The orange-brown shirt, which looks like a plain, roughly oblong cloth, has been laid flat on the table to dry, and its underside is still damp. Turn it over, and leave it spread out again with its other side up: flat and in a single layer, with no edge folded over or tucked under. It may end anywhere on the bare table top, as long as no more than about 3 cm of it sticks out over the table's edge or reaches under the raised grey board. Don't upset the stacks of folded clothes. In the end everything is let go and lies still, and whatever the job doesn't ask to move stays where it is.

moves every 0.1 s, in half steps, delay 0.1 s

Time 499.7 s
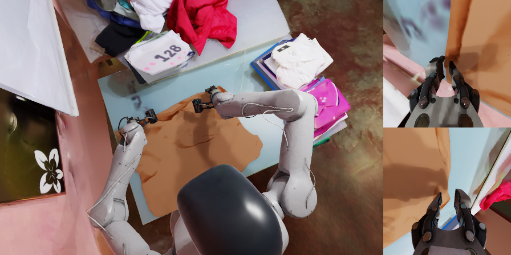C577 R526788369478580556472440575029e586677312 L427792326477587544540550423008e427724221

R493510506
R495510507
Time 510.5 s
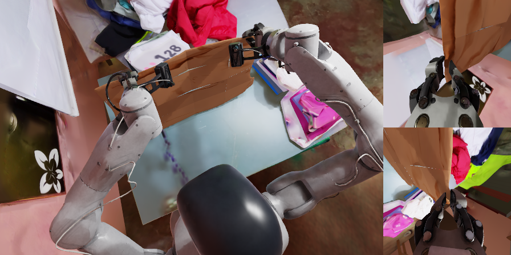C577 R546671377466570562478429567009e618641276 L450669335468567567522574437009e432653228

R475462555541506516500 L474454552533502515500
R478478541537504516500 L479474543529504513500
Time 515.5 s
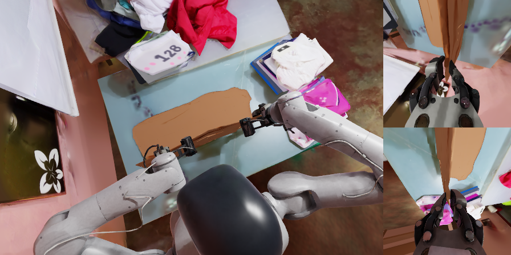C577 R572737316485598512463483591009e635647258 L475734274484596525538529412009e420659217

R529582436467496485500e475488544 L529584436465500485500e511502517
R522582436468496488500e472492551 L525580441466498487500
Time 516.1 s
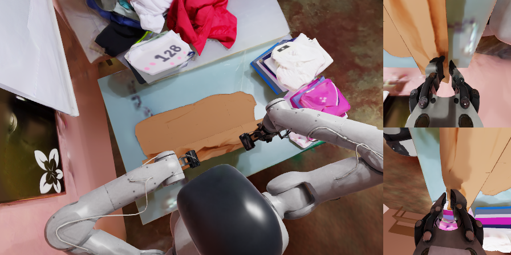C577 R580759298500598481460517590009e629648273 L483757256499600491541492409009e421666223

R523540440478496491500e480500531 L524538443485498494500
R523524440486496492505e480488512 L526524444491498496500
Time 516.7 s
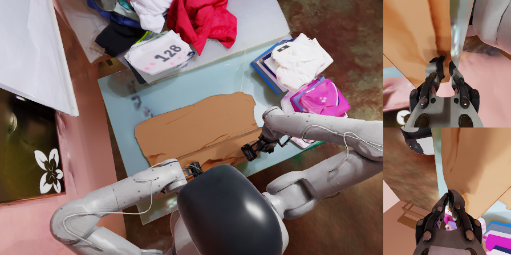C577 R584765288505595470459529586000e626648277 L487762247502599484542485411008e421667225

R504502489 L506502490
hold
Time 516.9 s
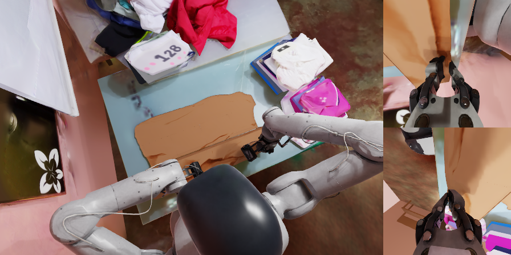C577 R584765287505595469459530586000e626648277 L487762245502599484542484410008e421667225

hold
hold
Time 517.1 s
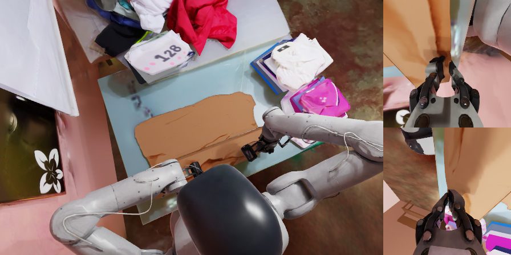C577 R584765287505595469459530586000e626648276 L487763245502599484542484410008e421667225

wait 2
R499486502 L506504490
R499472504 L510508478497500497500
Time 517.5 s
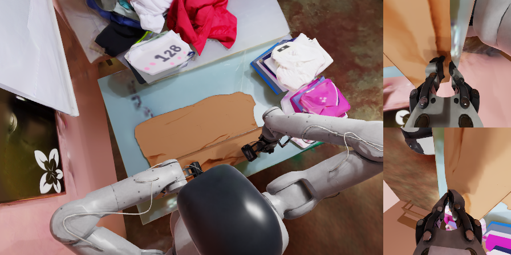C577 R585764287506595469459531586000e626647276 L488763245502599484542484411008e421668225

R496462511 L511514472
R494458515506500502500 L510518474
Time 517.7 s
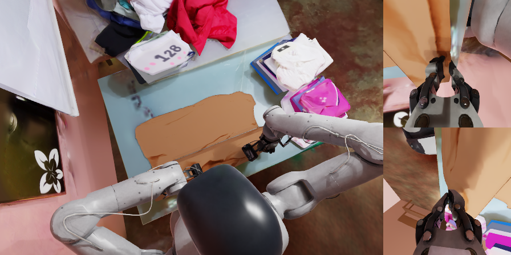C577 R584762287506595469459531586000e625645274 L489764243503598483542483411008e421668225

R494458526509500504500e485464462 L509524478
R497456531511500504500e483466459 L508528479
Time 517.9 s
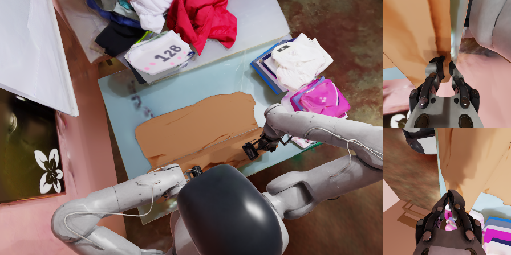C577 R583757289504596471458528586000e624641270 L490766240504598483542483411008e421670226

R502460539514500503500 L504534489500500500500
R500464545517502506500 L501538496502498501500
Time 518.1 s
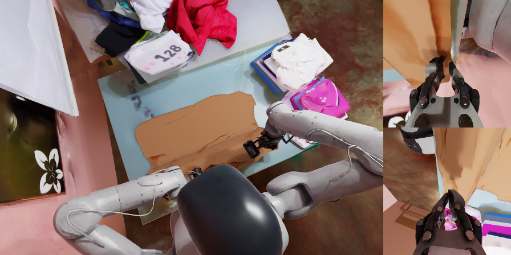C577 R584752292503597475457524587000e624639266 L490769239504598483542483411008e421671227

R499468547516502508500 L498540499504498501500
R498472551517500506500e502492473 L497542501
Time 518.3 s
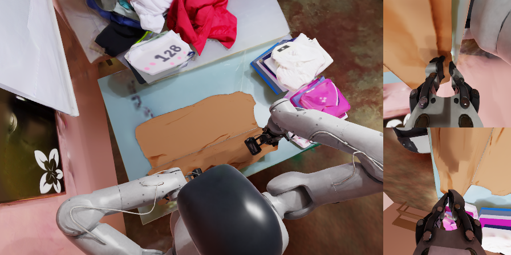C577 R584749297501598481457518589000e625639263 L490773239504599485543485411008e422673228

R493476551517500506500e496490481 L497544501502498501500
R496476550517500506500 L497544503
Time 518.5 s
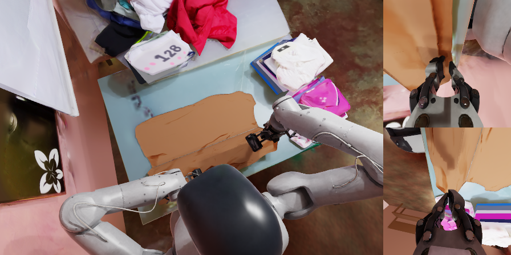C577 R583747301499599486457512589000e625638261 L490778239504599486543486411008e422676229

R492480548516500508500 L497540501502500501500
R490484543514502508500e493494495 L497536503
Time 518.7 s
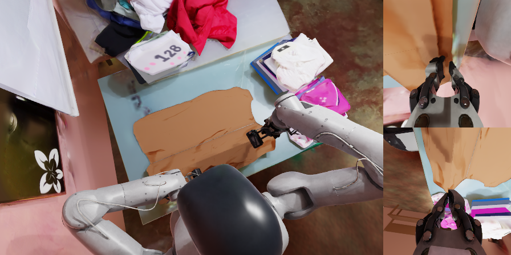C577 R583745306497600492456506590000e625638260 L490782240504599487543486411008e422678230

R490490537510502506500e483486500 L497530503502498501500
R498492533507500503500 L499528504e497524501
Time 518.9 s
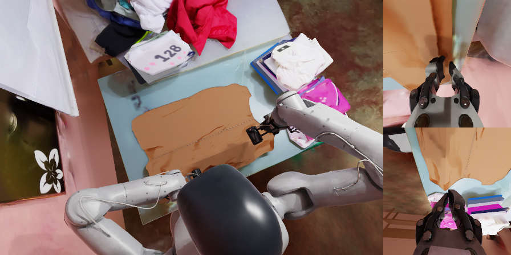C577 R582744310494600496457501590000e625638259 L490785240504599488544487411008e423680231

R497494520 L499516502e496518499
R495498507e494496500 L500506500
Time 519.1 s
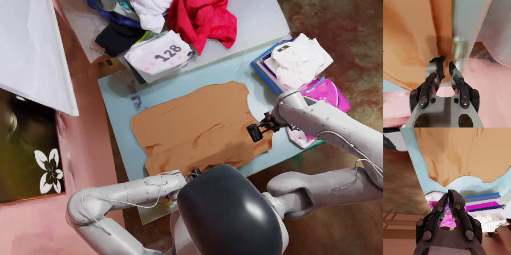C577 R582743312494600497457500590000e624637260 L490787240504599487544487411008e423682231

Re492494499 L499500504
hold
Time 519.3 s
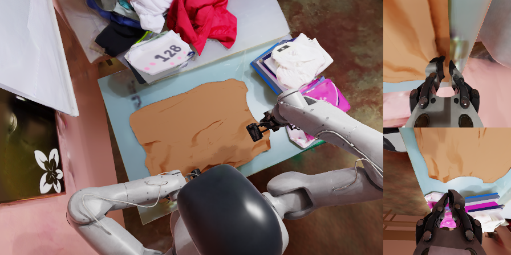C577 R582743312493600497457500590000e624637260 L490787240504599487544487411008e423682231

hold
hold
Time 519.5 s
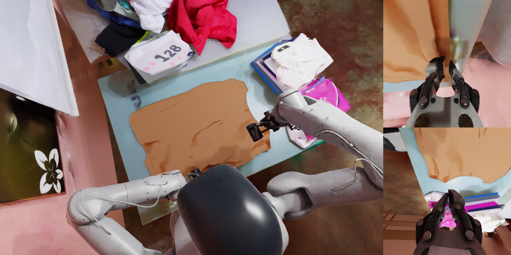C577 R582743312493600497457500590000e624637260 L490787240504599488544487411008e423682231

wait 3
R499500502502500501540 L500508500501500498528
R500500500500500500540 L500516500501500498528
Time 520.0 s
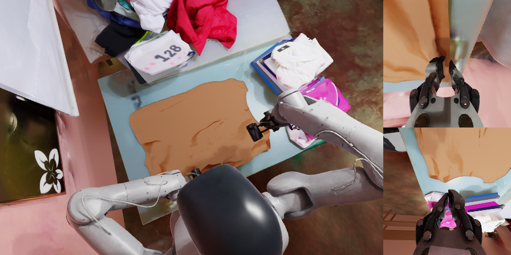C577 R582743312493600498457499590010e624637260 L490787240504599488544488411016e422683231

R501500498500500500540e477482498 L489484506498500499534
R501500498500500500530e469478497 L478450517497500501519
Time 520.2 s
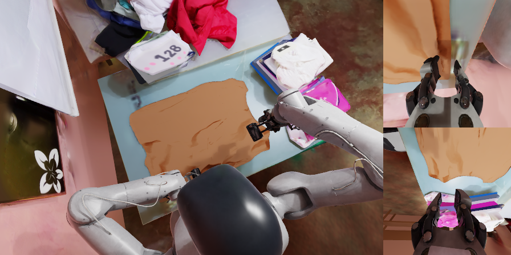C577 R581743312492600498456498590042e622636259 L489787240504599487544486411040e422681230

R507500498500500496517 L467434536504500501520
R501502498500500500507 L462438539504500500512
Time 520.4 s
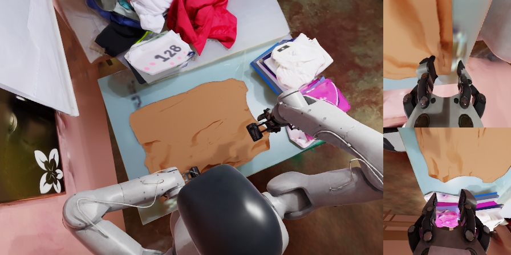C577 R582743312494600498457499590058e621634259 L486781243504599487544487411054e420678227

L449436543511500504507e471468448
Re467478498 L439432547518498509500e469468441
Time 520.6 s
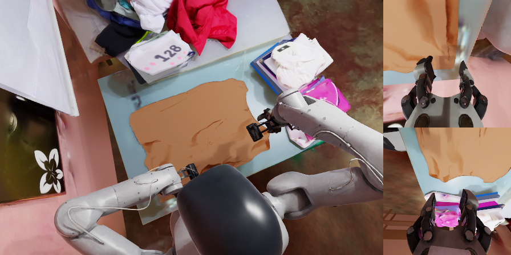C577 R582743312493600498457499590059e620634259 L481775247503599490544490411060e417674222

Re458474499 L434434543521500508500
R506500500 L429436541521500508500
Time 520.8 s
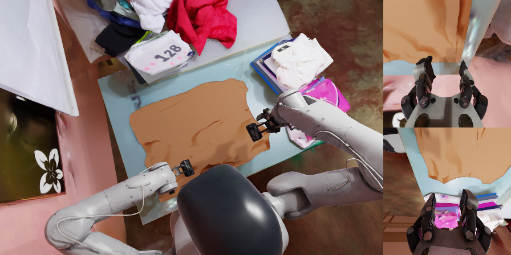C577 R581743312492600498457498590059e618633259 L476770251500600495544495410060e415672217

L426444536519500507500
L428450532517500506500
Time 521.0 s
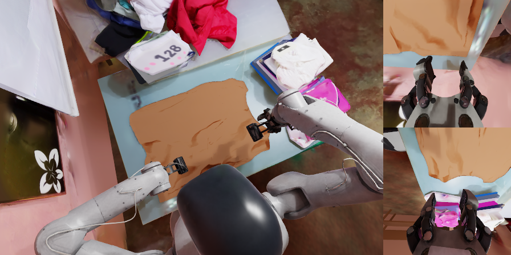C577 R582743312493600498457499590059e616632259 L467762256497600503543504410060e412668209

Re460478499 L432460525515498506500
Re453476499 L438466523513498505500
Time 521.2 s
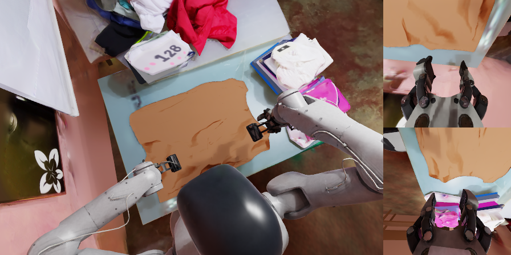C577 R581743312492600498457499590059e615631259 L461759258496600507543509410060e410667204

R506500500 L463482512507500503500
L488494504
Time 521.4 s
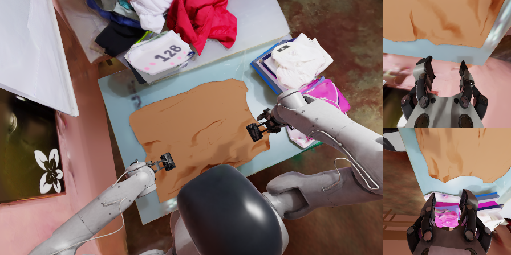C577 R582743312493600498457499590059e612629259 L455756260494599512544513411060e409667199

hold
hold
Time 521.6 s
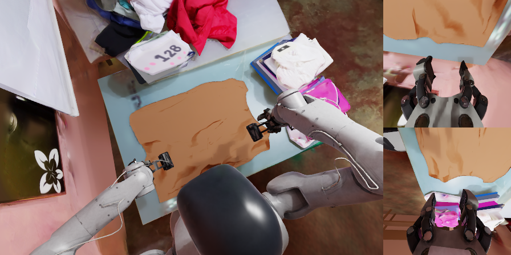C577 R582743312493600498457499590059e611629259 L455756260494599512544514411060e409667198

hold
hold
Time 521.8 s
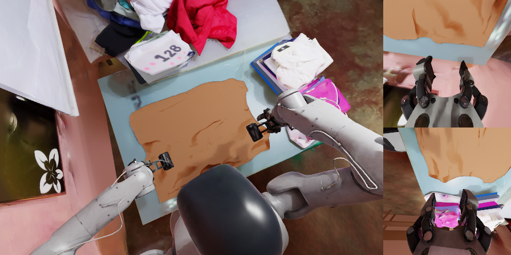C577 R581743312493600498457499590059e611629259 L455756260494599512544514411060e409667198

hold
hold
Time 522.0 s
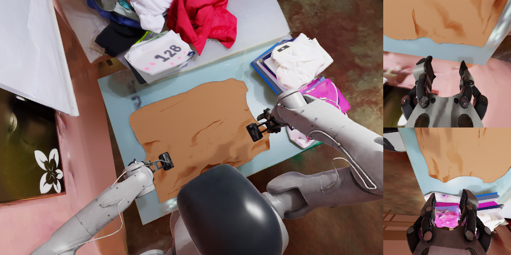C577 R581743312493600498457499590059e610629259 L455756260494599512543514411060e409667198

hold
hold
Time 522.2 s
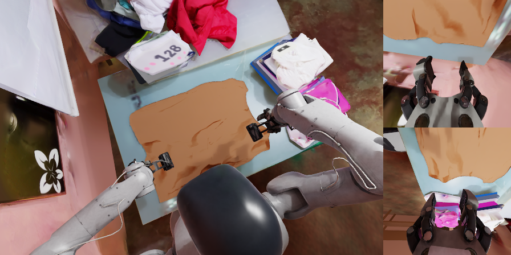C577 R581743312493600498457499590059e610628259 L455756260494599512543514411060e409667198

hold
hold
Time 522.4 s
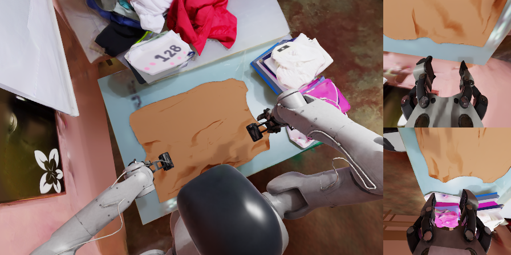C577 R581743312493600498457499590059e610628259 L455756260494599512543514411060e409667198

hold
hold
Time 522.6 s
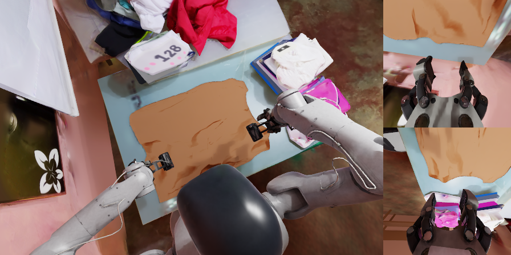C577 R581743312493600498457499590059e610628259 L455756260494599512544513411060e409667198

hold
hold
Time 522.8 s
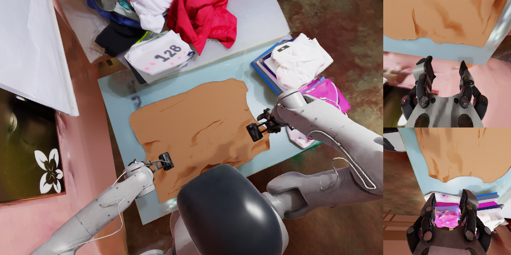C577 R581743312493600498457499590059e610628259 L455756260494599512543513411060e409667198

hold
hold
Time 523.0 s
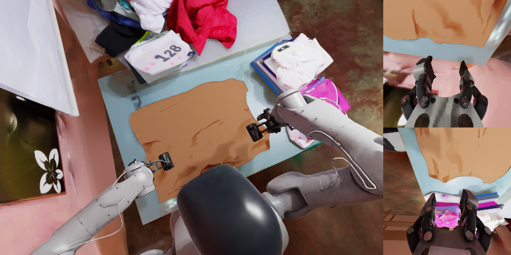C577 R581743312493600498457499590059e610628259 L455756260494599512543513411060e409667198

hold
hold
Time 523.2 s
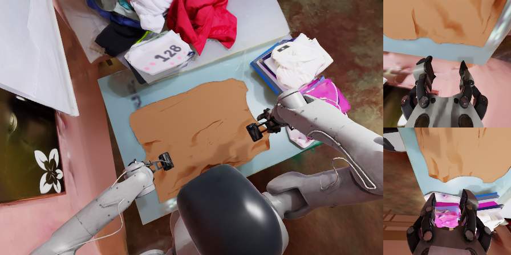C577 R581743312493600498457499590059e610628259 L455756260494599512543513411060e409667198

done
